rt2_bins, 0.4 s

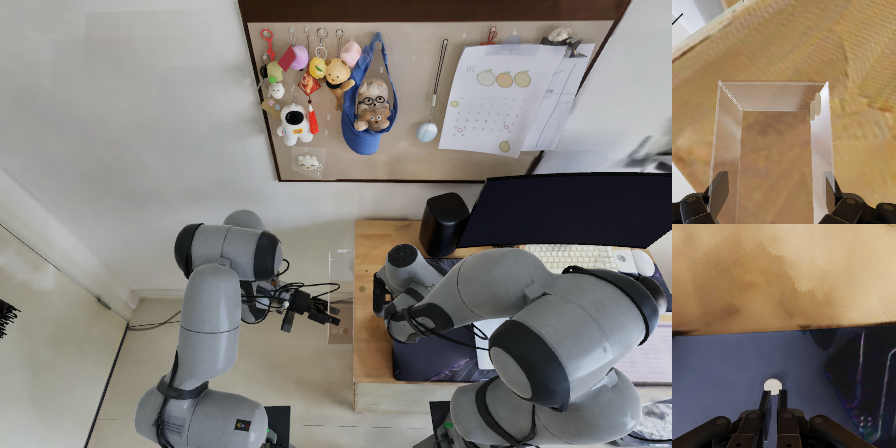R 307 -176 45, -3 -17 -98, 100 -10 -1, 10. L 351 40 -73, -30 -91 -29, 69 1 -72, 81. Camera -116 24 1159, 56 1 -83, -2 -100 -3

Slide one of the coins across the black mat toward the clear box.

0 124 120 128 128 128 128 227 128 128 128 128 128 128 136
